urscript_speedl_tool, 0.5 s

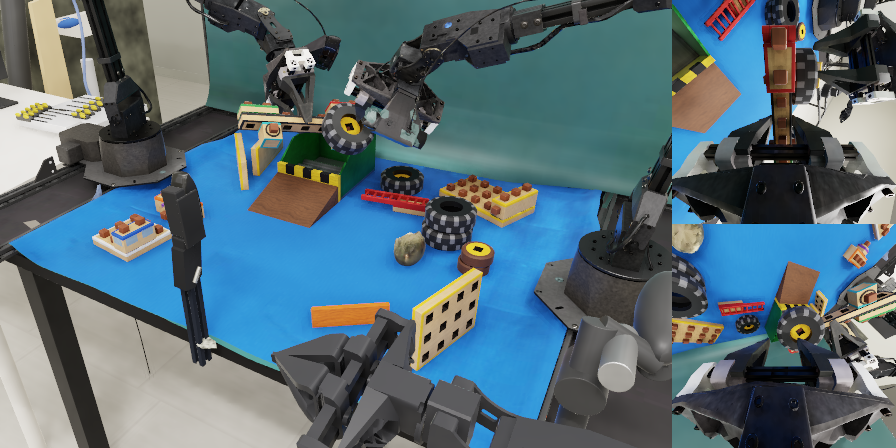R 63 344 907, -34 76 55, -90 -43 3, 43. L -54 354 945, 38 64 -66, 32 -77 -55, 31. Camera 546, 0 51 86, 100 0 0

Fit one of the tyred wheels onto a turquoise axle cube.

speedl(in_tool([-0.001, -0.001, 0.003, 0.00, 0.00, 0.00]), a=5) # right
rq_move(73) # right
speedl(in_tool([-0.002, 0.001, 0.000, 0.00, 0.00, 0.00]), a=5) # left
rq_move(255) # left
